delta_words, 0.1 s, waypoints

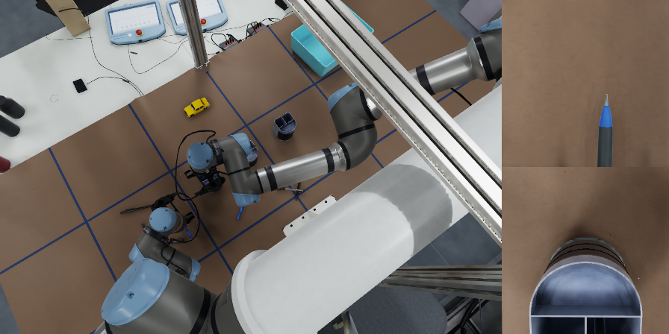R -186 1194 370, -12 98 17, -85 -1 -53, 15. L -272 1316 175, 2 100 8, 84 -6 54, 6. Camera 1361, 0 95 30, 100 0 0

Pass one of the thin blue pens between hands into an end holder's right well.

R right 6 up 45 near 9 tipnear 3 cw 1 tipleft 7 open 20 L right 13 up 62 away 20 tipaway 12 cw 22 tipright 1 close 6
